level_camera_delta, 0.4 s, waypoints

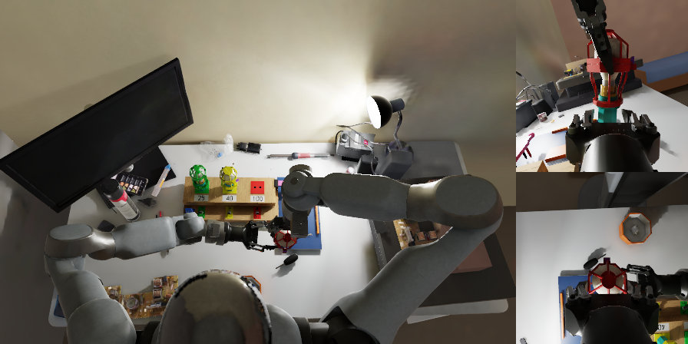R 105 1117 334, -7 99 -10, -100 -7 4, 70. L 101 1196 355, 98 17 -4, -8 25 -97, 53. Camera 1305, 2 90 44, 100 -2 0

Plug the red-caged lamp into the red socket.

R485477545494533505460 L436490503500500500500
